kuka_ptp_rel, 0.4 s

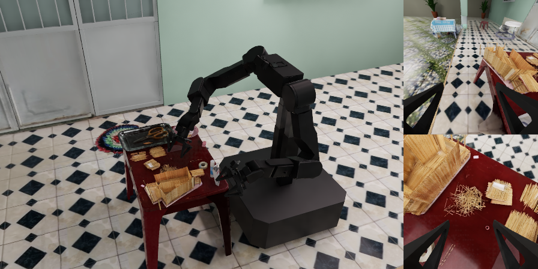R joints -53 25 77 -86 -61 -27 47, 527 -41 76, 49 32 -81, 54 -84 0, 83. L joints -6 -17 14 110 23 -7 -39, 422 334 129, 93 -2 -36, -1 -100 3, 99. Camera 910 1424 1223, -28 -78 -56, -94 34 0

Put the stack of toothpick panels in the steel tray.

R: PTP_REL {A1 -0.11, A2 0.82, A3 -2.20, A4 7.93, A5 -0.51, A6 9.00, A7 -8.34}
R: GRIP(84.3)
